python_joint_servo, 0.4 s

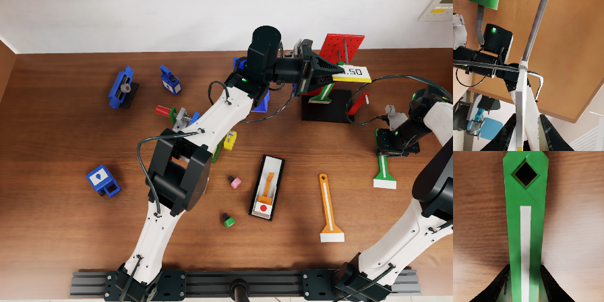R joints -27 126 89 -54 0 -21, 360 -433 13, -1 0 -100, -10 -99 0, 21. L joints -32 140 119 20 63 -107, 448 -210 278, -9 -100 0, 29 -2 96, 16. Camera 56 36 790, 37 1 -93, -1 -100 -1
right.servo_j([-0.479, 2.191, 1.555, -0.946, 0.007, -0.374])
right.gripper.move(0.021)
left.servo_j([-0.560, 2.436, 2.073, 0.356, 1.093, -1.859])
left.gripper.move(0.016)

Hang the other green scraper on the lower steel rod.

right.servo_j([-0.333, 1.664, 1.171, -0.702, 0.029, -0.254])
right.gripper.move(0.008)
left.gripper.move(0.015)
